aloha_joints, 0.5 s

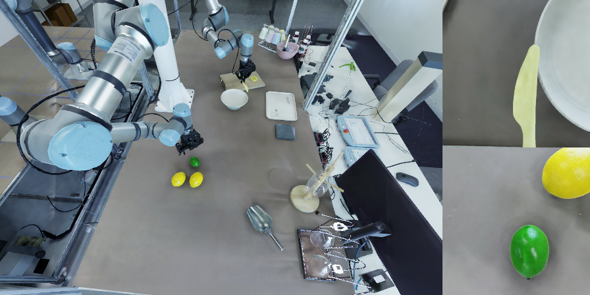R joints 22 -124 124 -48 105 122, 207 -524 100, 0 0 -100, -74 -68 0, 78. L joints -38 -135 -89 -85 -115 6, 504 110 126, 0 1 -100, -92 -38 -1, 15. Camera 423 -1134 997, -4 58 -81, 100 7 1
[-0.658, -2.362, -1.550, -1.480, -2.015, 0.102, 0.17, 0.381, -2.159, 2.168, -0.846, 1.827, 2.128, 0.89]

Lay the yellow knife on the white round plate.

[-0.539, -2.540, -1.455, -1.449, -1.942, -0.011, 0.00, 0.381, -2.159, 2.168, -0.846, 1.827, 2.128, 0.89]
